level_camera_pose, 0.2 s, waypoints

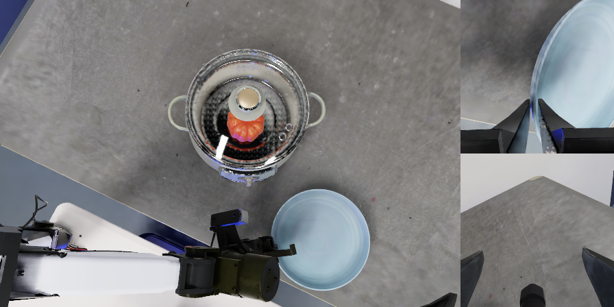R 355 573 -163, 70 35 63, 57 25 -78, 88. L 84 726 -71, 55 83 10, 81 -56 17, 5. Camera 805, 0 99 16, 100 0 0
R589643209570535563557525422088 L521682232555583510581444517005

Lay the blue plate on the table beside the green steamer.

L520678233555583511581444517000
